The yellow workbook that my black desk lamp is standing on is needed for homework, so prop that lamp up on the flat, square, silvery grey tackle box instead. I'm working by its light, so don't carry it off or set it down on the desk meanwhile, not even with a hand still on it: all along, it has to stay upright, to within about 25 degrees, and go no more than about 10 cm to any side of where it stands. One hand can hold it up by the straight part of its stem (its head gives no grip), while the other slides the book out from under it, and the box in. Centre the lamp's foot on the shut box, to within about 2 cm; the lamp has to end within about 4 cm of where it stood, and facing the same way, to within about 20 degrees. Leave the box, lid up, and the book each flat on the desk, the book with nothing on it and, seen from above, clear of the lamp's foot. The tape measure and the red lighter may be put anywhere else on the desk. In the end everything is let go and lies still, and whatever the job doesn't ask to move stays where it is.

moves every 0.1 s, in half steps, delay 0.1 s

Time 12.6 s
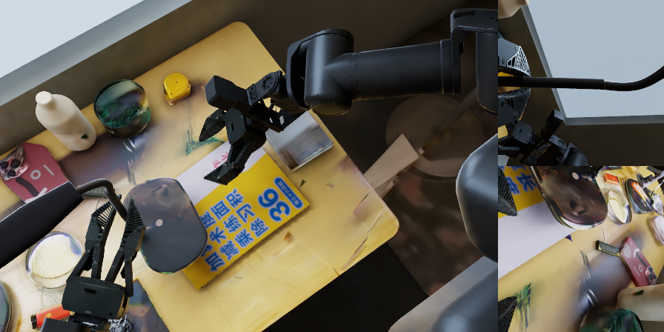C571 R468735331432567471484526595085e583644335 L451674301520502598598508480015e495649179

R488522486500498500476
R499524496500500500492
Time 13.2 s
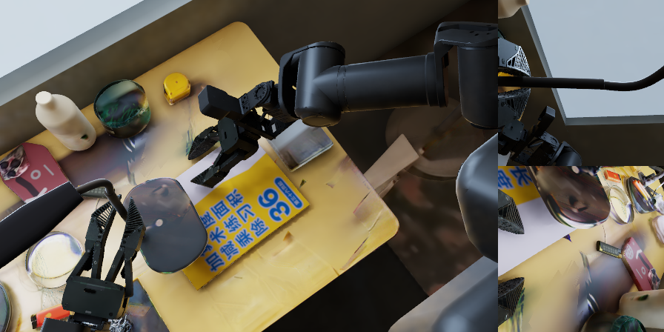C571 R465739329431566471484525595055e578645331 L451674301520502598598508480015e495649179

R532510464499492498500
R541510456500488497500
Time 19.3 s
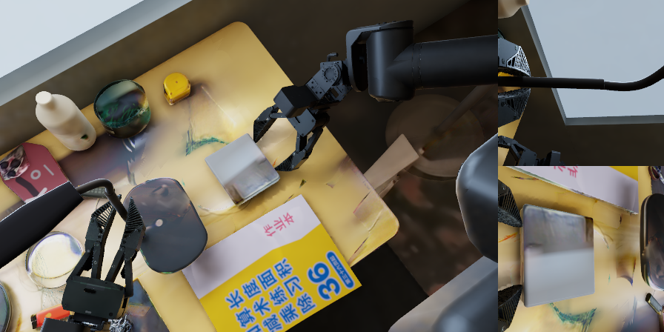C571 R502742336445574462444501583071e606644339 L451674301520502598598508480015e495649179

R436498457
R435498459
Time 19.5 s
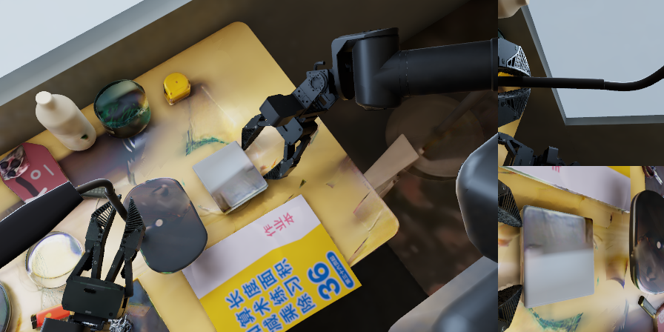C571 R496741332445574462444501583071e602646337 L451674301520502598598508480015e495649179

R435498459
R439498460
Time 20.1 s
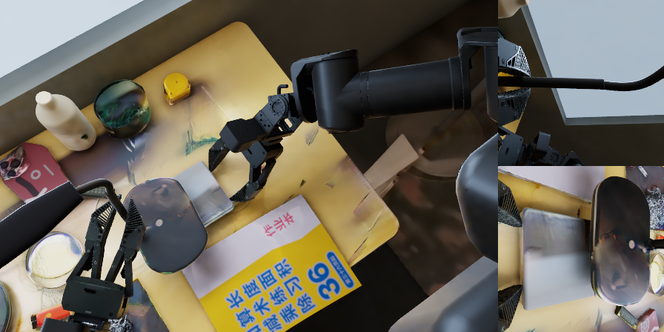C571 R479741321445574462444501583071e588648332 L451674301520502598598508480015e495649179

R477500486
R495492497
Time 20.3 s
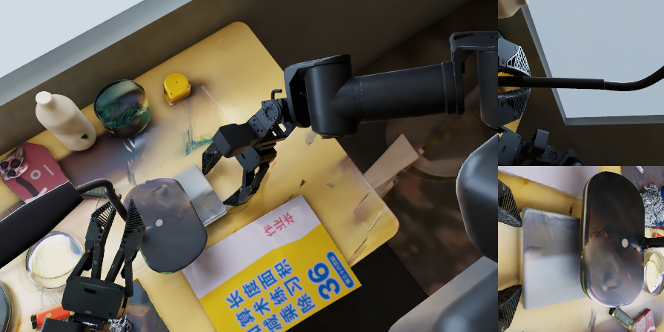C571 R476741319444574462444501583071e586648331 L451674301520502598598508480015e495649179

R507484508
R535458531
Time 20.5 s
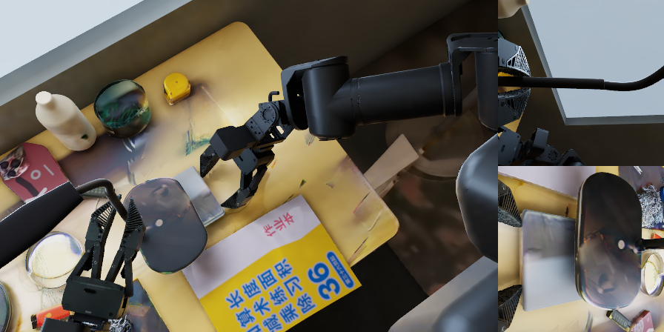C571 R476740318444574462444501583071e587648331 L451674301520502598598508480015e495649179

R558438548
R565434557
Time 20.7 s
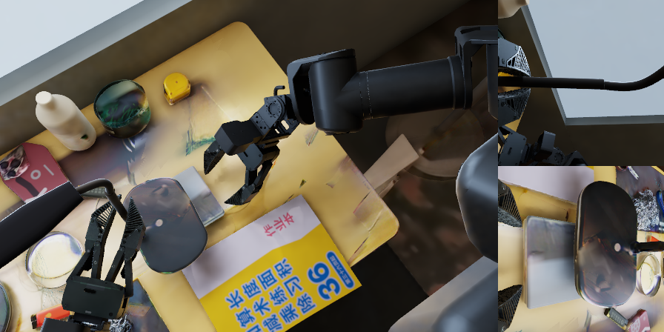C571 R480735320445574462444501583071e591647334 L451674301520502598598508480015e495649179

R560438551
R536464532
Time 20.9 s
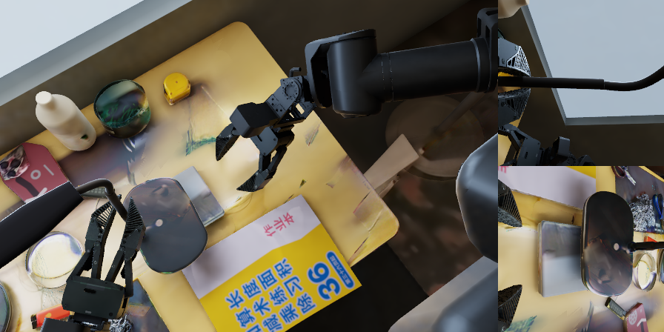C571 R486729324444574462444501583071e599644339 L451674301520502598598508480015e495649179

R513486518
R504500505
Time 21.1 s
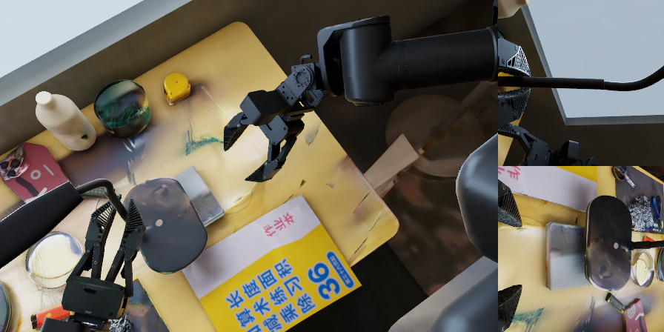C571 R488726327444574462444500583071e603642341 L451674301520502598598508480015e495649179

R503500503
R503502503
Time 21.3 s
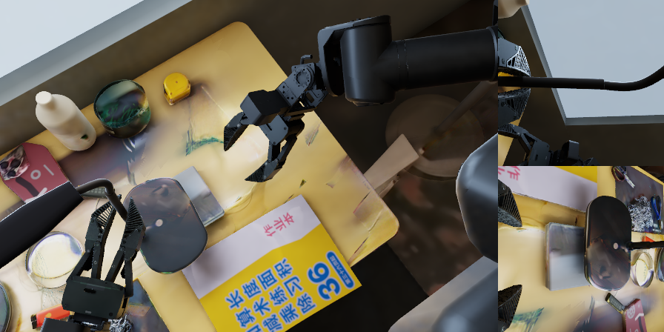C571 R489726327444574462444500583071e603642341 L451674301520502598598508480015e495649179

R503502503
R503500503e498492507
Re498492507
R500500503
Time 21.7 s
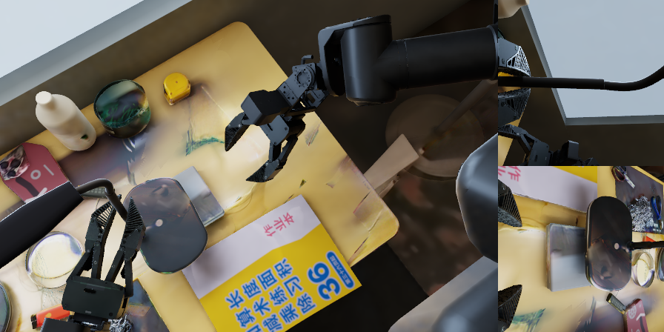C571 R489726327444574462445501583071e603642341 L451674301520502598598508480015e495649179

R498498501
hold
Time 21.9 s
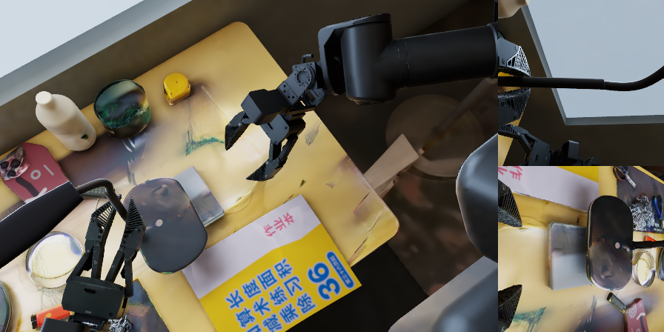C571 R489726328444574463444500583071e603642342 L451674301520502598598508480015e495649179

hold
L511516525e502512517
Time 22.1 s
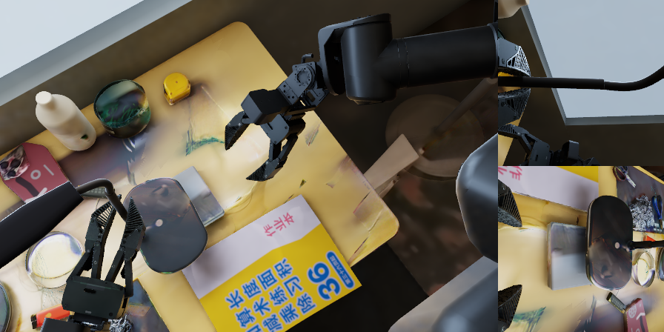C571 R489726328444574463444500583071e603642342 L451674301520502598598508480015e495649179

L540544574500502497490e508538552
L556548592502504493490e508544564
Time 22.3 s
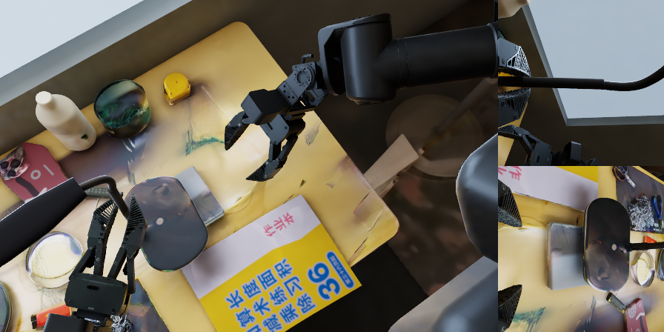C571 R489726328444574463444500583071e603641342 L453677304520502598598508480015e495651181

L537522558503504495490e503526540
L507502520
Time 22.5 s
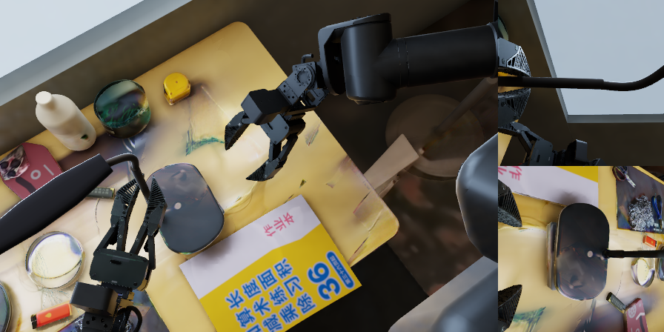C571 R489726328444574463445500583071e603641342 L458681312522501598597505478015e496655186

L497498503
hold
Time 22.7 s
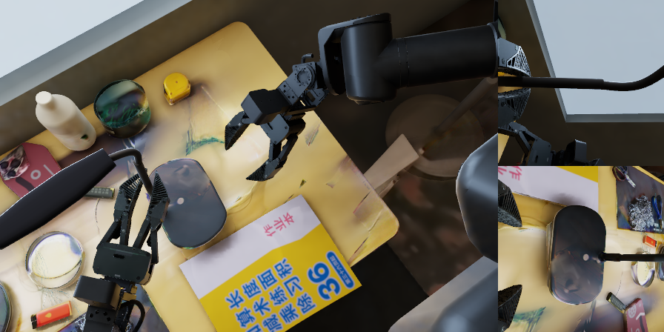C571 R489726328444574463444500583071e603641342 L459681313522501598597505478015e496655187

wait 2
L498504501
L500506503
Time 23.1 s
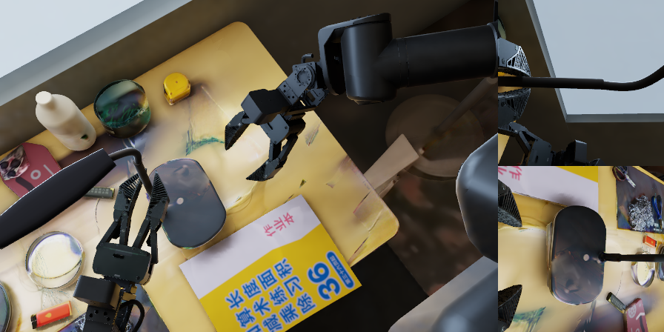C571 R489726328444574463445500583071e603641342 L458682313522501598597506478015e496655188

L501508502
L503508500
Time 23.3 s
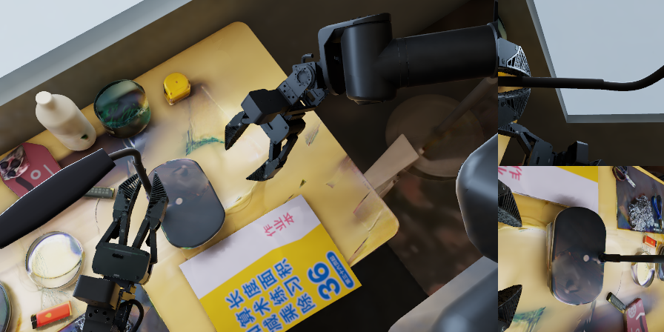C571 R489726328444574463445500583071e603641342 L458682313522501598597506478015e496656188

L501508502
L501508502
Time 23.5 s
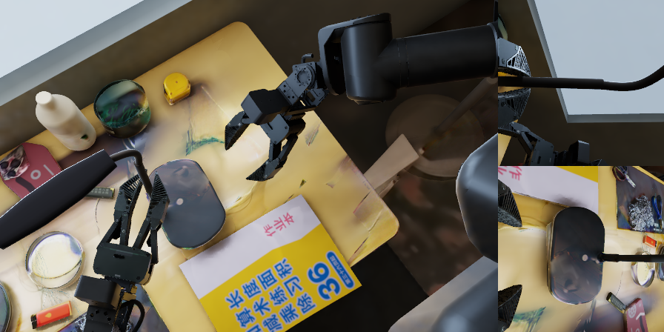C571 R489726328444574463445500583071e603641342 L458683313522501598597506478015e496656188

L503506503
L503508503
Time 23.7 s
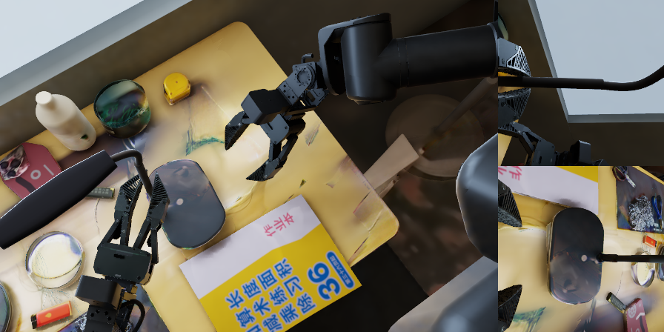C571 R489726328444574463445500583071e603641342 L458683314522501598597506478015e496656189

L501510502503500500490
L503510500
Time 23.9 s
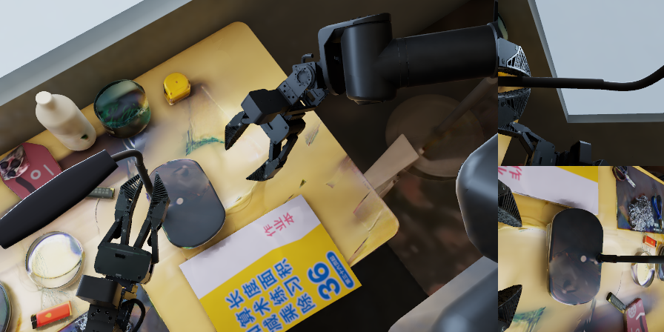C571 R489726328444574463445500583071e603641342 L458684314522500598597506478015e496656189

L503510500499500498528
L502510499497502500528
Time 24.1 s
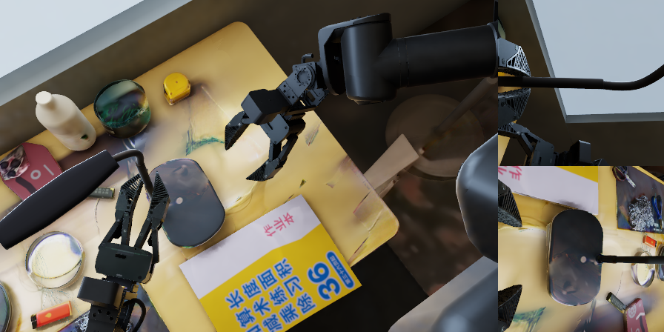C571 R489726328444574463445500583071e603641342 L458684314522499598597507478016e496657190

L502510499497500500524
L502514499496500498511
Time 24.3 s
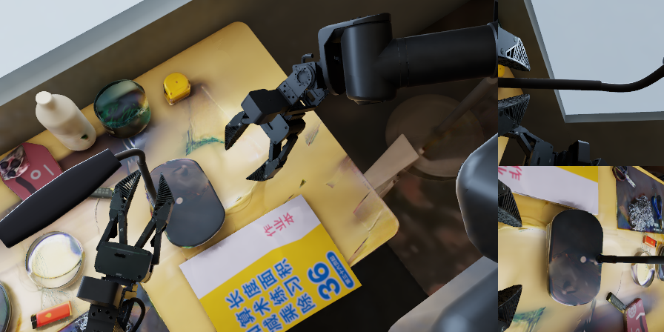C571 R489726328444574463445500583071e603641342 L458683314522498598597508478035e496657190

L503514497
L503512497
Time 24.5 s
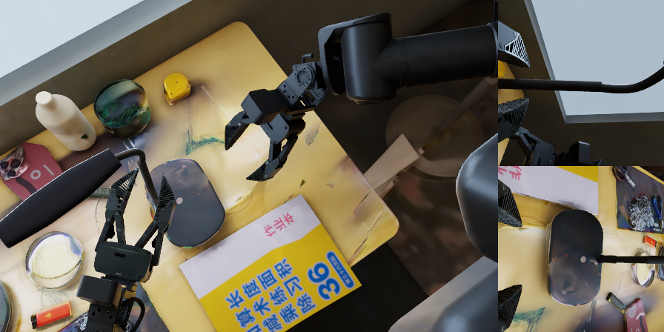C571 R489726328444574463445500583071e603641342 L458683314522499598597507478041e496657190

L503508497
L502506499
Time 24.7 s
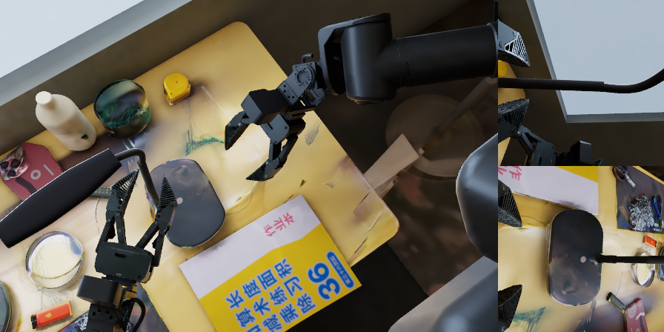C571 R489726328444574463445500583071e603641342 L458684314522499598597507478041e496657190

hold
hold
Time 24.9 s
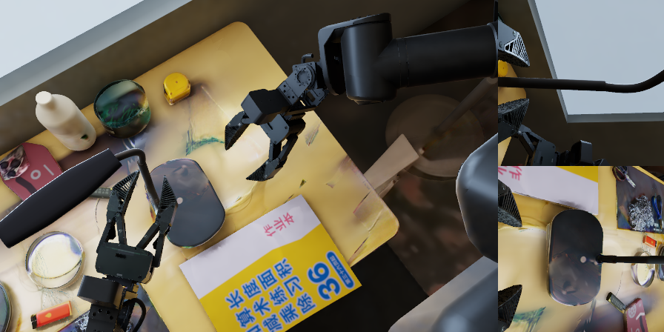C571 R489726328444574463445500583071e603641342 L458684314522500598597506478041e496657190

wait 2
L491502460e504490480
L476502383e511470445
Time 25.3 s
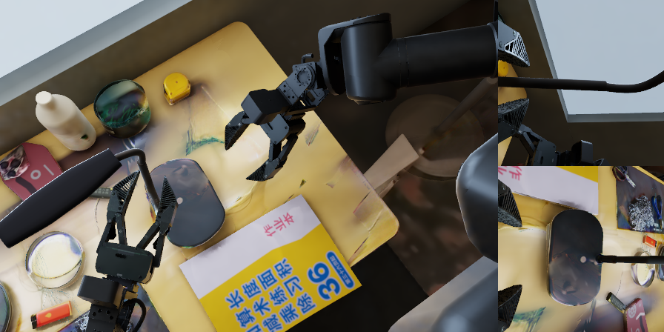C571 R489726328444574463445500583071e603641342 L459684313523500597597506478041e496656189

L466502360e513462436
L476508418e508478464
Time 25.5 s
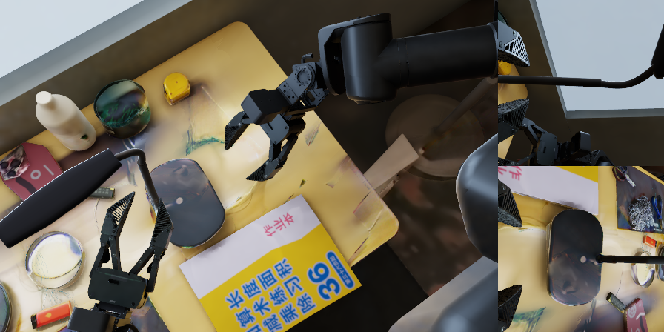C571 R489726328444574463445500583071e603641342 L456684301523499597597506477041e497654184

L492502478
hold
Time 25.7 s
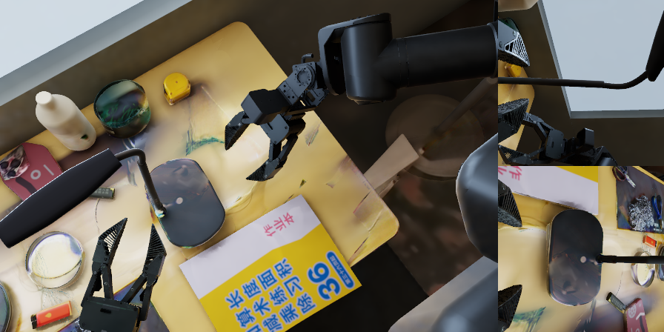C571 R489726328444574463445500583071e603641342 L455685294522500597597506478041e498652181

L497496500
L497496500
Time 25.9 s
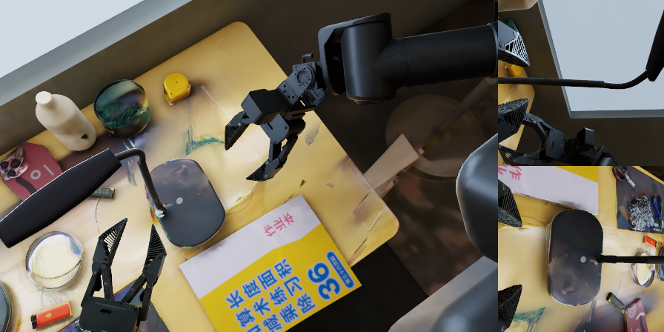C571 R489726328444574463445500583071e603641342 L455685294522500597597506478041e498652181

L497498500
hold
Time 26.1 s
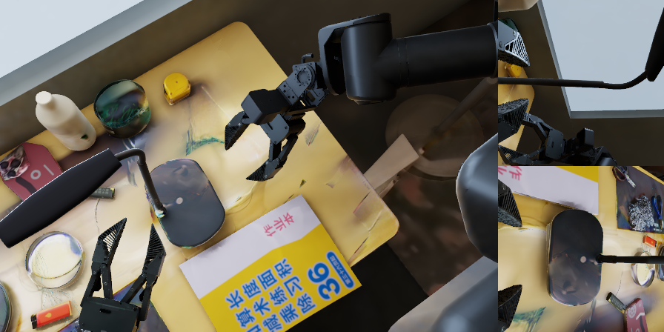C571 R489726328444574463445500583071e603641342 L455685294522500597597506478041e498652181

hold
hold
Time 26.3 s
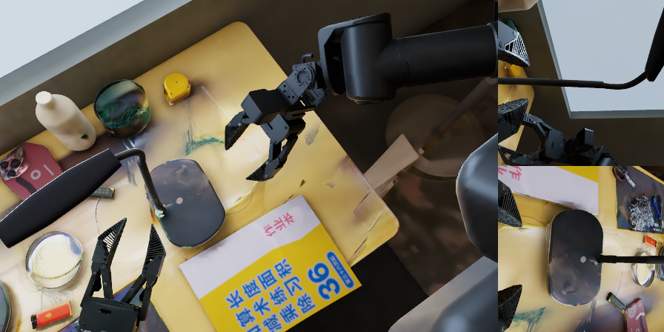C571 R489726328444574463445500583071e603641342 L455685294522500597597506478041e498652181

hold
hold
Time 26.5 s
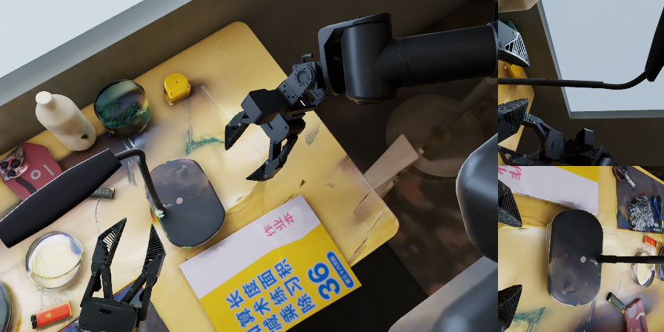C571 R489726328444574463445500583071e603641342 L455685294522500598597506478041e498652181

hold
hold
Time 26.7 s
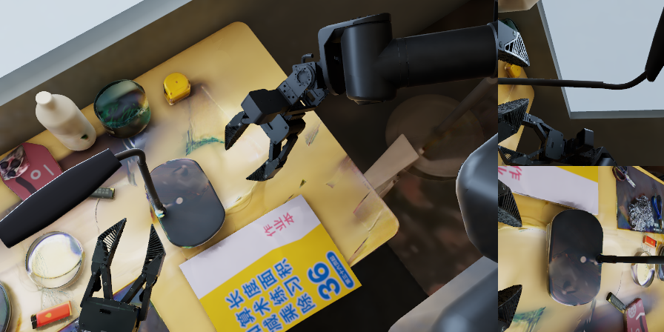C571 R489726328444574463445500583071e603641342 L455685294522500598597506478041e498652181

hold
hold
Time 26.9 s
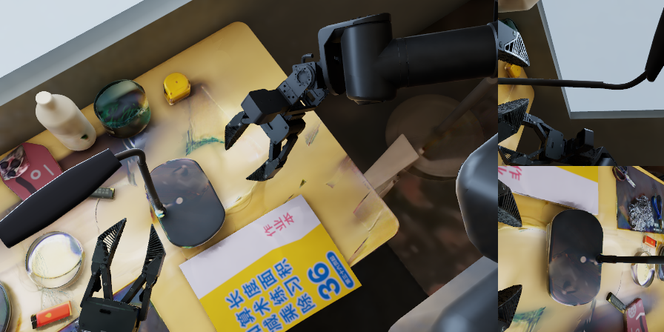C571 R489726328444574463445500583071e603641342 L455685294522500598597506478041e498652181

done
